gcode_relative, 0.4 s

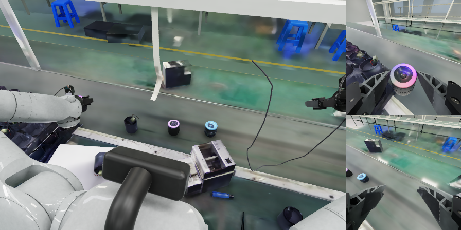R 642 -419 284, 66 39 -64, 51 -86 0, 78. L 492 559 170, 71 51 -48, 58 -82 0, 58. Camera -87 -88 774, 70 22 -68, 31 -95 0

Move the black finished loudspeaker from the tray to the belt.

T1 G91 G1 X0.0 Y0.0 Z0.0 A0.0 B0.0 C0.0 S78.7
T2 G91 G1 X38.4 Y-38.7 Z-56.4 A-0.6 B0.1 C-14.6 S17.0
